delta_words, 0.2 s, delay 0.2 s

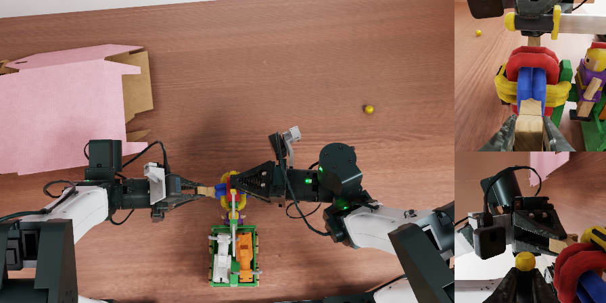R 9 753 204, -99 14 10, 14 99 -2, 10. L -67 797 197, 97 24 9, 9 0 -100, 16. Camera 909, -1 94 33, 100 1 0

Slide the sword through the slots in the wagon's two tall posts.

R up 3 near 17 tipaway 1 close 10 L right 0 tipaway 0 close 16
